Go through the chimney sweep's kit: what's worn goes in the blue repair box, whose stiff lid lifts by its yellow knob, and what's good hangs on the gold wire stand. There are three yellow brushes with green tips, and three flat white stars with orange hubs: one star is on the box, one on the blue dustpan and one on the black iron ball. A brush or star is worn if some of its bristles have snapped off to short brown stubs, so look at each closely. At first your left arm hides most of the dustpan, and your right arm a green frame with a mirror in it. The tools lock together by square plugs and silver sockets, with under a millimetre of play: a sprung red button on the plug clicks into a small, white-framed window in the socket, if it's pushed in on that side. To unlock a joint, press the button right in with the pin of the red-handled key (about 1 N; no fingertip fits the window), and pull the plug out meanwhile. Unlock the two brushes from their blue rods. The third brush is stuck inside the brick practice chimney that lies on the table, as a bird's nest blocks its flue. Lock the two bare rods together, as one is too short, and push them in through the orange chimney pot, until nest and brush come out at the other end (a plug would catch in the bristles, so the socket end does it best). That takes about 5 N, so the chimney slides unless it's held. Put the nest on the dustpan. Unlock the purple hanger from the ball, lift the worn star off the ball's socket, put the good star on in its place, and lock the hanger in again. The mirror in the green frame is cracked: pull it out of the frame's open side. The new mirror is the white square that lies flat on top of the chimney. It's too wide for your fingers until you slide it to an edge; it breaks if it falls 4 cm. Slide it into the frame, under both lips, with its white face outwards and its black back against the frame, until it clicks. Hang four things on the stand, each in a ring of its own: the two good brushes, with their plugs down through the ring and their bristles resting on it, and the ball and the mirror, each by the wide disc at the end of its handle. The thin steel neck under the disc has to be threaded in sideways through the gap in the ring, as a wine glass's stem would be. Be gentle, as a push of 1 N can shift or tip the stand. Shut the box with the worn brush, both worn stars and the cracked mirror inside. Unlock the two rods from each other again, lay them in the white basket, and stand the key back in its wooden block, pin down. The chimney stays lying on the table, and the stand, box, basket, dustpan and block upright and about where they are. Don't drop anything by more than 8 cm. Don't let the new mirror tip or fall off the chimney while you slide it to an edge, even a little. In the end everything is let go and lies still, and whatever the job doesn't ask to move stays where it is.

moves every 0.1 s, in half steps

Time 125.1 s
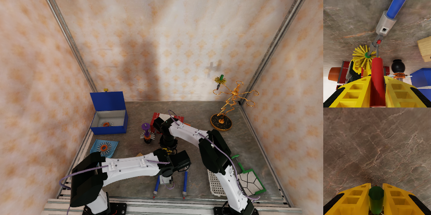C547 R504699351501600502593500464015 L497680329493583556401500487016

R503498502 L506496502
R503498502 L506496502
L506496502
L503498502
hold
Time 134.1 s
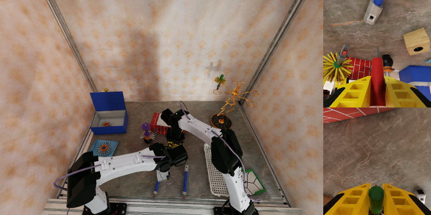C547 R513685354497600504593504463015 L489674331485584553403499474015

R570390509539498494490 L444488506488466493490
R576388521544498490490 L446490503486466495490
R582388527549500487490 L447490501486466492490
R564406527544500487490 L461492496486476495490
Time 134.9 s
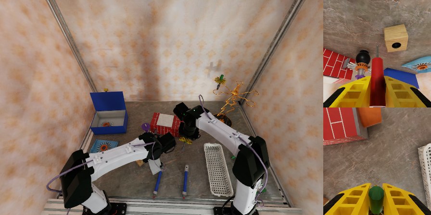C547 R530668355504597524594504465015 L475673335475587542415501447015

R568396530548500488490 L462492495488476493490
R569396531549500487490 L460494493485474494490
R581392532553502484490 L451494499486468492490
R565402530548502488490 L464492496488476493490
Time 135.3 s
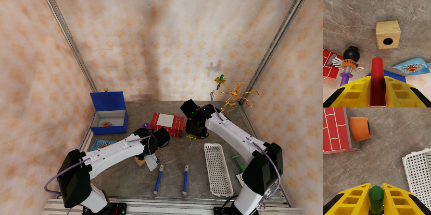C547 R539660356509594533594503466015 L468673337472589536422501437015

R562394533553502489490 L468490494488476493490
R564392537554502487490 L468492494486474492490
R574384537558502485490 L458492499487470491490
R563392536553502489490 L470490498489476492490
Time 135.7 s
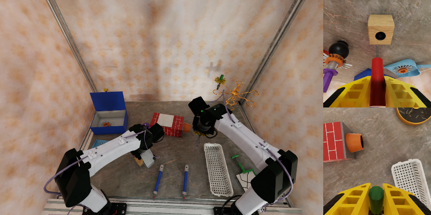C547 R547653358513589543594502467015 L462673339469591529431499428015

R564388534555502488490 L485504494490484493490
R566386536558502488490 L495518489493490492490
R576378535561504485490 L494530491493492492490
R562386533555504488490 L496530492492494494490
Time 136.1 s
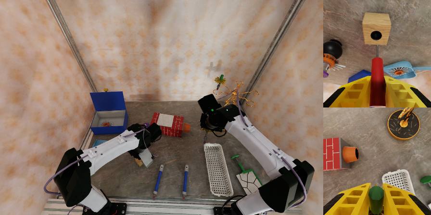C547 R556646359516584552595501468015 L459676338468591526434498425015

R562380533558504488490 L501518496496494492490
R566378531559504486490 L508508499499496492490
R576370531562506486490 L508508496496496492490
R562378528558506488490 L506506495495496494490
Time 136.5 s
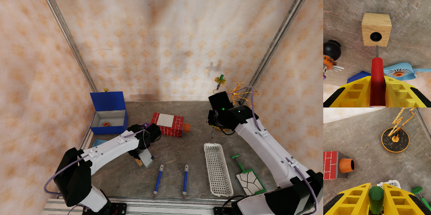C547 R564639362519576562595501469015 L459677338469591526434499425015

R562372528559506486490 L505506494495496494490
R566370526559506486490 L504504495496498495490
R580362526563508484490 L502504497
R565372520558508488490
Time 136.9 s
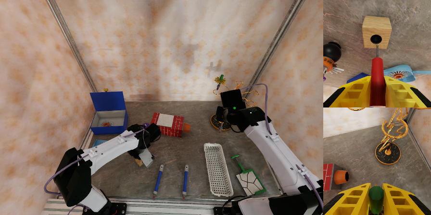C547 R573632364523568569595500469015 L460677338470592524435499424015

R559364518561504488490
R559362518564504487490
R570354519567504487490
R552364513560504489490
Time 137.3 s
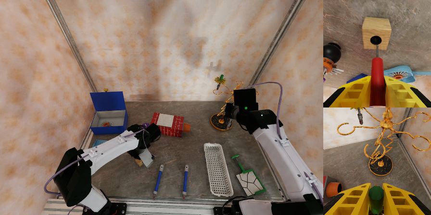C547 R583625367527559576595498468015 L460678338471593524435499424015

R530376510553502492490
R531372508556500491490
R549358508561500490490
R546362504559504491490
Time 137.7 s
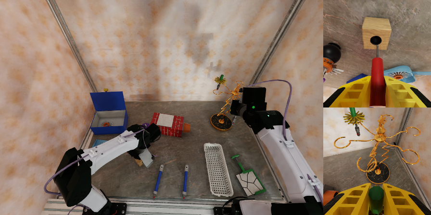C547 R589620369528553580595499468015 L460678338471593524435499424015

R549350504564502487490
R529362501558500488490
R543352502562500486490
R554342500566502484490
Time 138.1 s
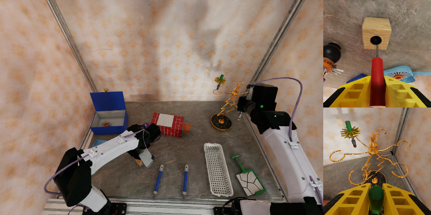C547 R595615371528545585595499469015 L460678338471593524435499424015

R542352496562504486490
R542344496565502483490
R523358492558500485490
R517366487554500487490
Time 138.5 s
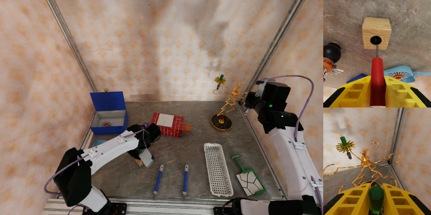C547 R601609373530536588595500468015 L460678338471593524435499424015

R530366502559502484490
R545362520567502480490
R559360531572504476490
R561368545573504474490
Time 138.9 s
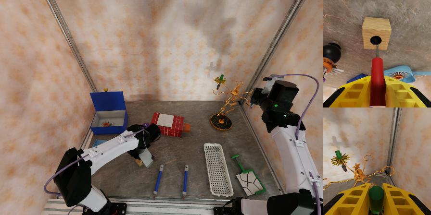C547 R609605378532524592595501467015 L460678338471593524435499424015

R556370548573502474490
R553362546576502471490
R551362542576502471490
R544366535573502471490
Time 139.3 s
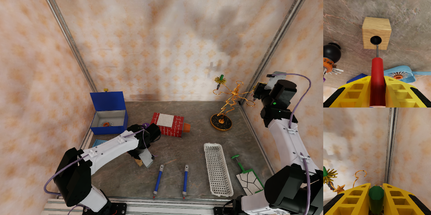C547 R620606390532510594595501467015 L460678338471593524435499424015

R528368516563502474490
R513380502553502479490
R501384491546504481490
R499386487543504482490
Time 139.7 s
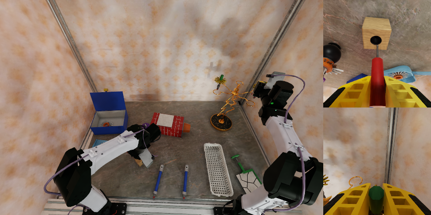C547 R623608396532505595595501468015 L460678338471593524435499424015

R500386483542504483490
R499392484539504484490
R499392484539506484490
R502392484539506484490
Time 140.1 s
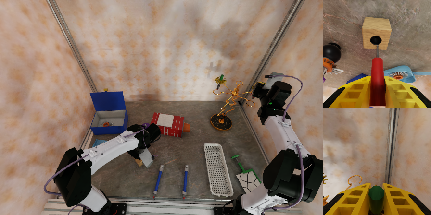C547 R624611398531506595595501469015 L460678338471593524435499424015

R502394484539506484490
R502392484539506484490
R502392484539506484490
R501394486538506485490
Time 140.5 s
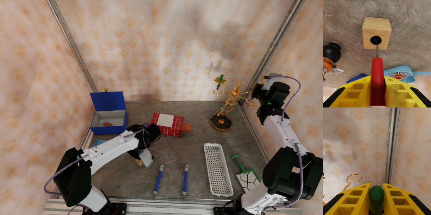C547 R624613399531508595595501469015 L460678338471593524435499424015

R500390483539506484490
R500384480539506484490
R498382479539506484490
R498380479541506485490
R498380479541506485490
R498380479539506484490
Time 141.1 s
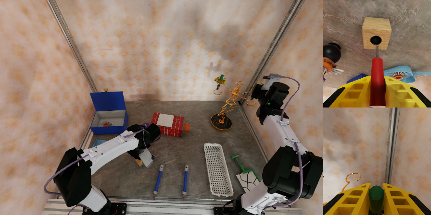C547 R624614399531508595595501469015 L460678338471593524435499424015

R498382479539506484490
R498388479538504485490
R498396479535504486490
R498414479528504488490
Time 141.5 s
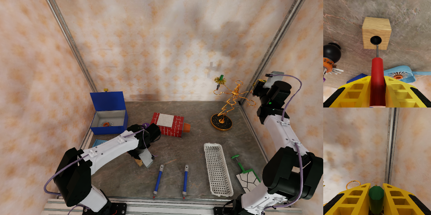C547 R625607399532499595595500468015 L460678338471593524435499424015

R497430483523504492490
R498452489516502495490
R501480496510502497490
R502504501
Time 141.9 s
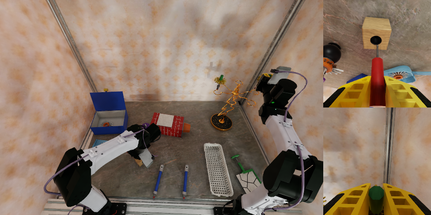C547 R625597397533487593594500466015 L460678338471593524435499424015

R501516506
R501522506493498502490
R501522506493498502490
R501522506493498502490
R498522506493498502490
R500522507493498502490
R500522507493498502490
R500522507493498502490
R498520506493498502490
R501520506493498502490
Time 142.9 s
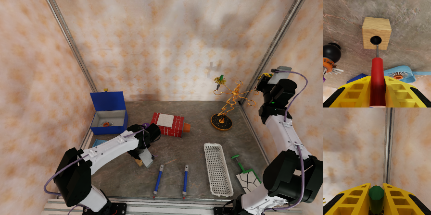C547 R625597396534487593594500466015 L460678338471593524435499424015

R501520506
R501516506
R499512504
R499510504
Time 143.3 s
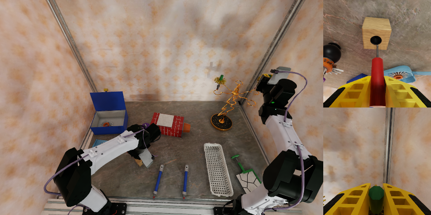C547 R625598397534489593594500466015 L460678338471593524435499424015

R499508504
R499506504
R500506503
R500506503
R500504503
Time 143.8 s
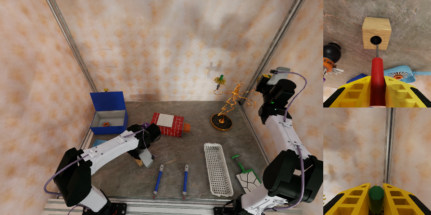C547 R625599397533489594594500466015 L460678338471593524435499424015

hold
hold
R505518511497500500490
R509538521493500502490
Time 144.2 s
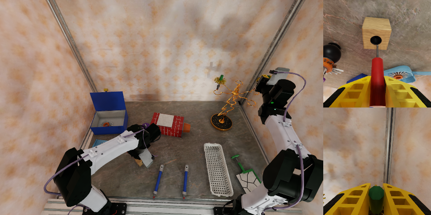C547 R625600398533491594594500466015 L460678338471593524435499424015

R514556532489500505490
R514564535489500505490
R513556529490502503490
R509542521493502502490
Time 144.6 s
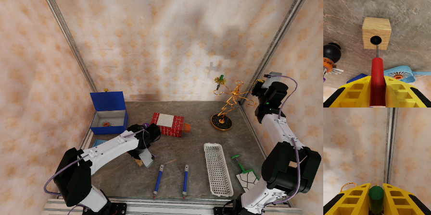C547 R627612403533499594594500467015 L460678338471593524435499424015

R508532516496502502490
R506516509
R507512508499502502490
R507510508
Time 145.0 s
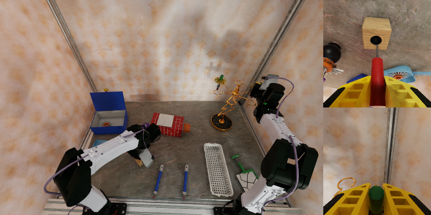C547 R628617405533503594594500467015 L460678338471593524435499424015

R507512508500502500490
R507512508
R505510506500502500490
R505508506
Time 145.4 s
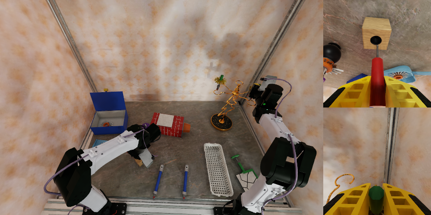C547 R628620406533505594594500467015 L460678338471593524435499424015

R505506506500502500490
R506504505
R505498504
R503494502
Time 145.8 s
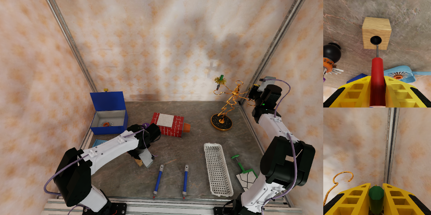C547 R628622407533506594594500467015 L460678338471593524435499424015

R503490500
R503490500
R503490500
R503490500
R503490500
R503490500
R502490501
R502490501
R500490500
R502490501
R500492500
R502492501
R502490501
R502492501
R500492500
R500490500
R500492500
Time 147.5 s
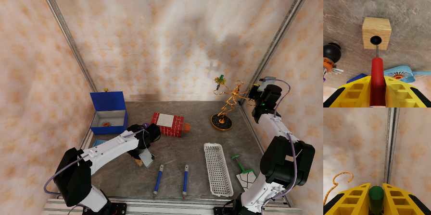C547 R628622407533506594594500467015 L460678338471593524435499424015

R501494498
R501494498
R501496498
R500496500
R501496498
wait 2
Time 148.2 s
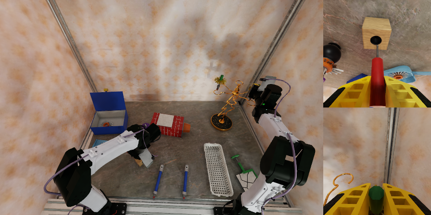C547 R628621407533505594594500467015 L460678338471593524435499424015

hold
R500500500500500500519
R500500500500500500519
R500500500500500500515
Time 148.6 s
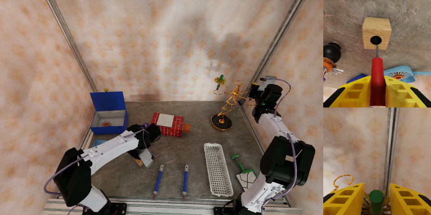C547 R628620407533504594594500467033 L460678338471593524435499424015

R500506500
R500508500
R500508500
R495480486503500500500 L504510501
R490452476508500499500 L507522500
R490440470511500495500 L510528500
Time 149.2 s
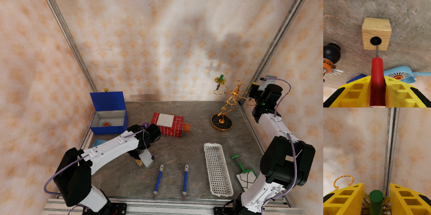C547 R628619407533503594594500467033 L460679338471593524435499424015

R478442442506498499500 L509538501
R467450419498496503500 L509546504
R465472420491496506500 L508546503
R463510418479494509500 L509546504
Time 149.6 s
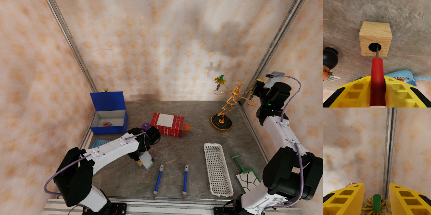C547 R625606397533496594594500467033 L460683337472593524435500424015

R463552421468492514500 L511548505
R460586419457492518500 L506554502
R470578439463492517500 L504546501
R467572436465492517500 L505530504
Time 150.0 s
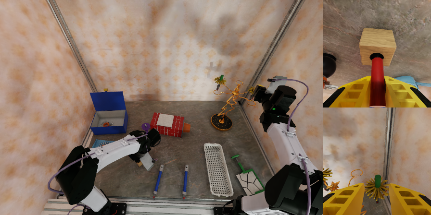C547 R621609387533507594594500467033 L460688338472593524435500424015

R462574430464490518500 L505518504
R455582415460490521500 L504518501
R442582416460488521500 L504518501
R433586422460488521500 L504518501
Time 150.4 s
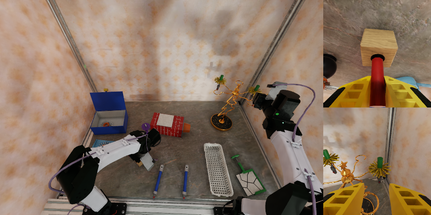C547 R616613376531519593595501469033 L460688338472593524435500424015

R427598430459488522500 L504514501
R420606437456488523500 L503508500
R420608437456490523500 L502504501
R422606433456492523500
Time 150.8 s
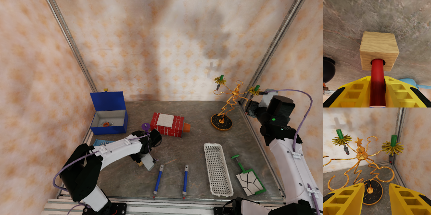C547 R604620369522534591597504475033 L461690338471593523436499423015

R448588445464498516500
R452586443464500516500
R450588439464500516500
R437596430460498518500
